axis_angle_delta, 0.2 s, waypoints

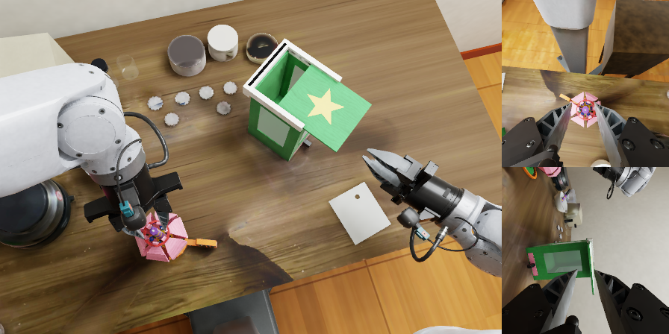R 285 -323 201, 80 59 -7, 12 -5 99, 25. L 265 73 205, -47 -5 -88, -11 99 0, 35. Camera 142 -34 870, 26 -11 -96, -27 -96 4

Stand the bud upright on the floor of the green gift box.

right position: 1.5 -0.8 0.4; rotation: -0.40 -0.92 0.02 4.1; gripper: 2.4
left position: 0.0 0.0 0.0; rotation: -0.61 0.79 0.11 0.3; gripper: 3.4
